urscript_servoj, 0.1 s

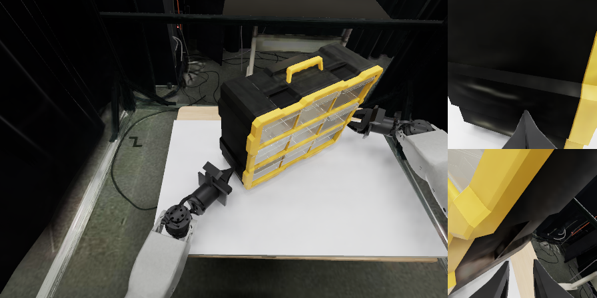R joints -28 -42 22 59 -23 38 61, 709 -348 84, 46 88 -14, 76 -31 57, 22. L joints -15 14 -13 -115 7 12 24, 499 39 77, 75 -65 -9, -66 -75 0, 0. Torso joints -485. Camera 159 59 640, 60 1 -80, 0 -100 -1
servoj([-0.4860, -0.7245, 0.3789, 1.0233, -0.3993, 0.6691, 1.0691]) # right
rq_move(194) # right
servoj([-0.2652, 0.2396, -0.2310, -2.0116, 0.1282, 0.2059, 0.4132]) # left
rq_move(255) # left
set_torso([-0.485])

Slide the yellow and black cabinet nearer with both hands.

servoj([-0.4346, -0.7368, 0.3723, 1.1046, -0.3778, 0.6335, 1.0109]) # right
rq_move(192) # right
servoj([-0.2349, 0.2091, -0.2594, -1.9917, 0.1069, 0.2225, 0.3849]) # left
